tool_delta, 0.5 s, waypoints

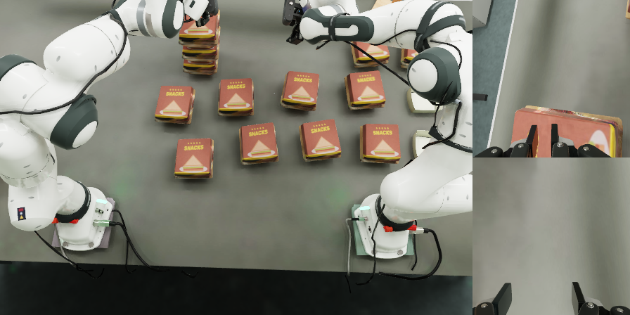R 203 1063 870, -29 93 23, 13 -20 97, 64. L -95 927 843, 35 84 42, 12 40 -91, 18. Camera 1242, 0 94 33, 100 0 0

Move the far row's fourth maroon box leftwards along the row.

R396520481499495493500 L556508560503503491499
